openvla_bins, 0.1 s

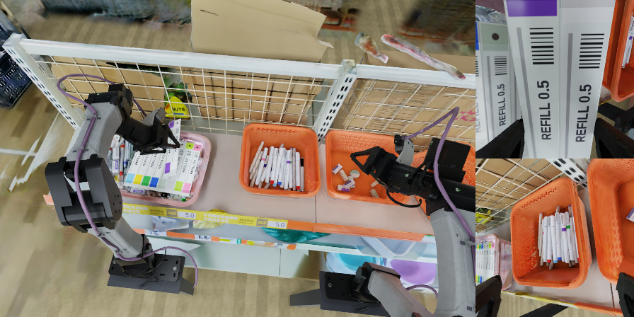R 327 13 731, -44 -27 85, 74 42 52, 82. L -203 -34 844, 58 33 74, 81 -24 -53, 51. Camera 909, 2 -47 -88

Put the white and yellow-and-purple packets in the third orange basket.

123 128 130 130 120 132 233 139 128 126 129 137 120 128
